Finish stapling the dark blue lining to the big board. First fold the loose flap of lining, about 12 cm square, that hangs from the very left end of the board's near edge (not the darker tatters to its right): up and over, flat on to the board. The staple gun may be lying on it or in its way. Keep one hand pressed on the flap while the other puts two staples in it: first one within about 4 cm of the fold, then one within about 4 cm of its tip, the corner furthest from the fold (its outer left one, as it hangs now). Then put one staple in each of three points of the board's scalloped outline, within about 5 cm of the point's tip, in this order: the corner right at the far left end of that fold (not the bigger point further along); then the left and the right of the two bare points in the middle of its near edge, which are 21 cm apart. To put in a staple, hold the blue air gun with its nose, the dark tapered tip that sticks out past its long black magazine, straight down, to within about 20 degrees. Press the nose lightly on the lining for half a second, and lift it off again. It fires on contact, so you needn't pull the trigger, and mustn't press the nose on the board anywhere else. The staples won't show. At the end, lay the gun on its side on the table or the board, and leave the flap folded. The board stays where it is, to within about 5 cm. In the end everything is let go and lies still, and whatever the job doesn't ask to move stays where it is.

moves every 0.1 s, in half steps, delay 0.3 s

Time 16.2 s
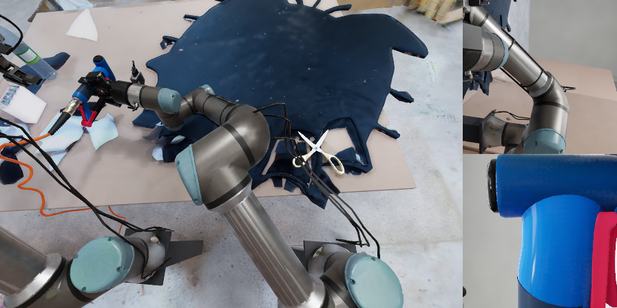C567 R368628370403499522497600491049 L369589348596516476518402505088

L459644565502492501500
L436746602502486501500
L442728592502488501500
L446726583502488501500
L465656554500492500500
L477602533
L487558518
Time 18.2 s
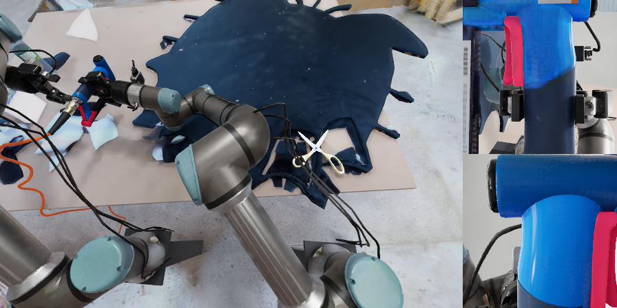C567 R368628370403499522497600491049 L360626363597517483518402505088

L537504498
L535504497500504500500
L532502498
L530502499
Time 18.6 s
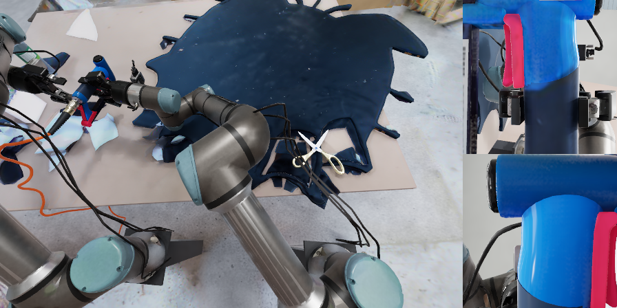C567 R368628370403499522497600491049 L363627362597516481518402505072

L525502499499504502500
L521502499
L519500498
L517500497
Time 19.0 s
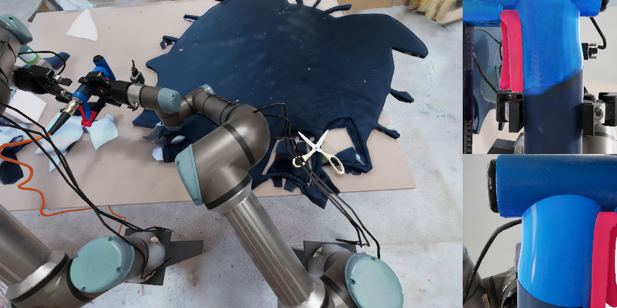C567 R368628370403499522497600491049 L366627362597516480518402505072

L517500497
L515500496
L514500498
L514500498
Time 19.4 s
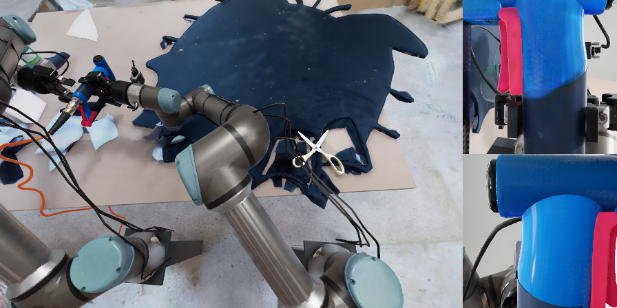C567 R368628370403499522497600491049 L369628362596517479518402506072

L512500499
L512500499
L512500499
L512498499
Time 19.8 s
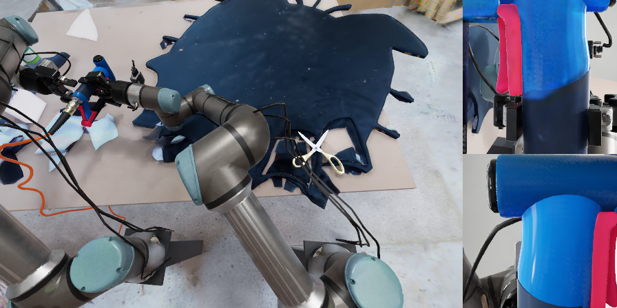C567 R368628370403499522497600491049 L370628361596517479518402506072

L510498498
L509498500
L507498499
L509498500
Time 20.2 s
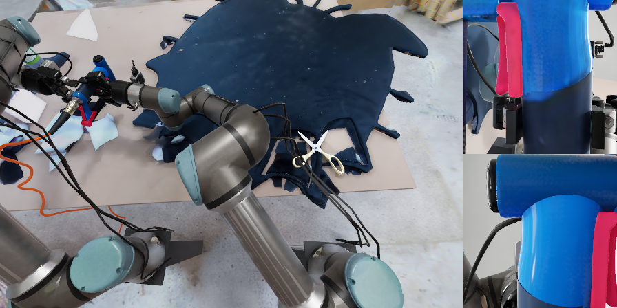C567 R368628370403499522497600491049 L371628361596517479518402506072

L509498500
L510498498
L510500498
L510500498
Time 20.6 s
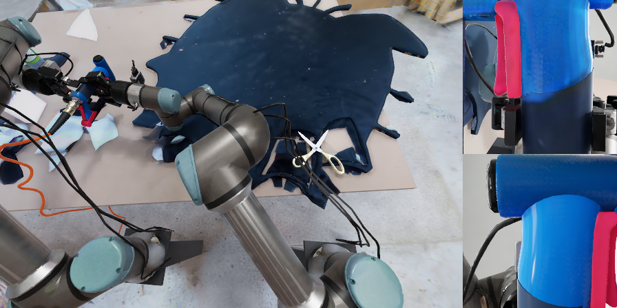C567 R368628370403499522497600491049 L372628361596517479518402506072

L507498499
L504498500502500501460
L504498500502500501460
L502498501502500501460
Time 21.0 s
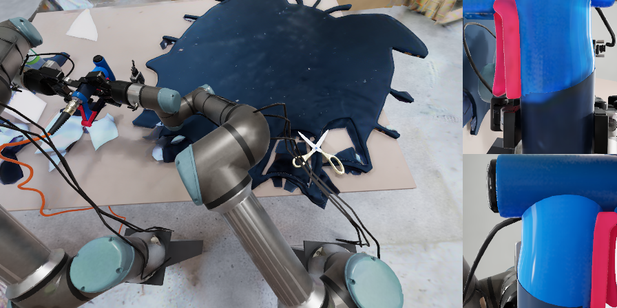C567 R368628370403499522497600491049 L373629361596517479518402506072

hold
L502498501500500500460
L502498501500500500460
L502498501500500500460
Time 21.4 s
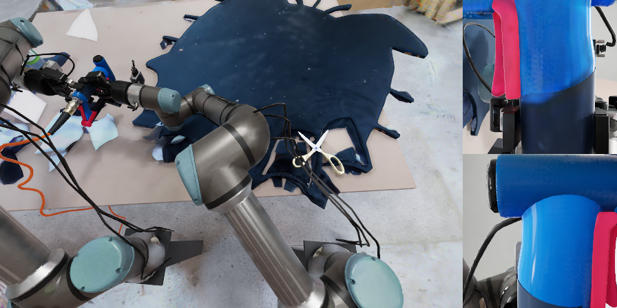C567 R368628370403499522497600491049 L374629361596517479519402505054

L502498501500500500460
hold
hold
hold
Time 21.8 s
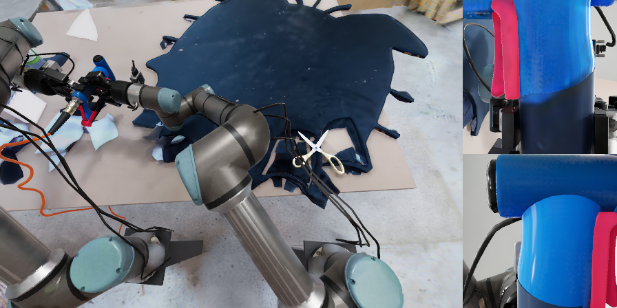C567 R368628370403499522497600491049 L374628361596517479519402505048

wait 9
R498502499500500500523
R498502499500500500523
R498502499500500500523
R498502499500500500523
R498502499500500500523
R498504499500500500507
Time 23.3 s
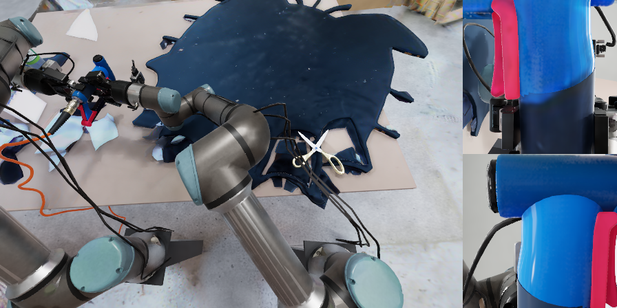C567 R368628370403499522496600491049 L374628361596517479519402505048

R500504500
R500504500
R500506500
R500506500
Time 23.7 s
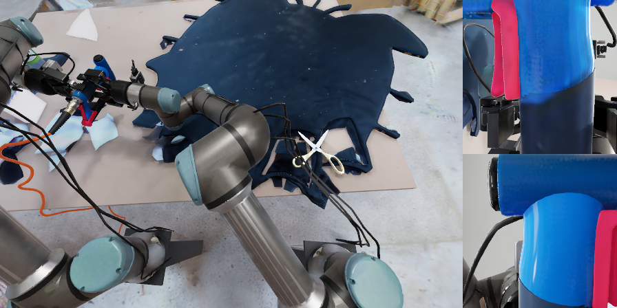C567 R368628370403498522496600491072 L374628361596517479519402505048

R500506500
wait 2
R513500497
R523500494
R535500493
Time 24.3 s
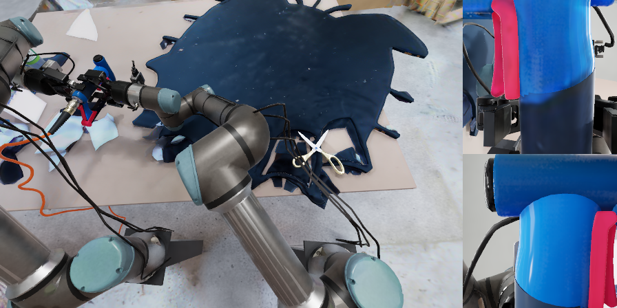C567 R368628370403498522496600491072 L374628361596517479519402505048

R544494493
R538494494
R539494493
R542494492
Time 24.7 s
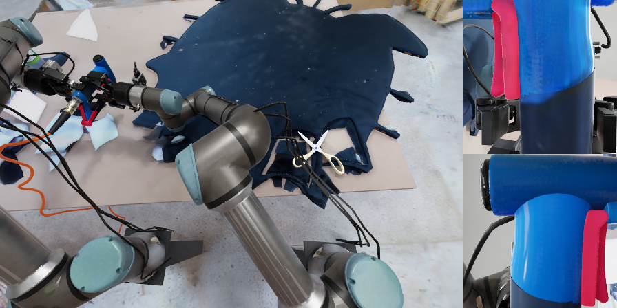C567 R370629369403499522497600491072 L374628361596517479519402505048

R545494491
R549494491
R549494491
R552494490
